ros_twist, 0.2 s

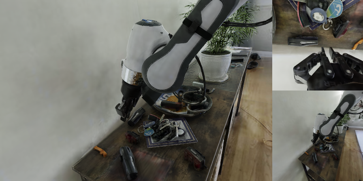R 746 8 65, 33 1 -95, -7 100 -1, 20. Camera 379 434 431, 53 -73 -42, -83 -56 -7

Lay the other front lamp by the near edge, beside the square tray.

twist: {linear: {x: -0.072, y: 0.092, z: 0.029}, angular: {x: 0.17, y: 0.24, z: -0.59}}
gripper: {position: 0.060}
